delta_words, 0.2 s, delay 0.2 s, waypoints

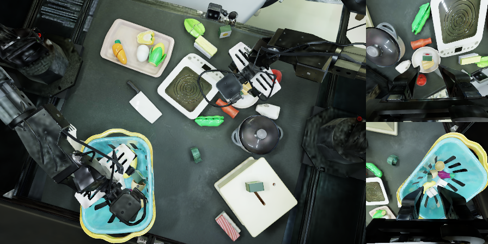R -153 609 -57, 22 96 -19, -68 1 -73, 36. L 166 648 204, -10 99 -5, -62 -2 78, 51. Camera 750, -1 99 14, 100 1 0

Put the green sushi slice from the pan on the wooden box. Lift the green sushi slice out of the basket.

R left 3 down 57 away 4 tipaway 2 cw 3 tipright 2 close 1 L left 1 down 34 near 6 tipnear 1 cw 5 tipright 1 close 1
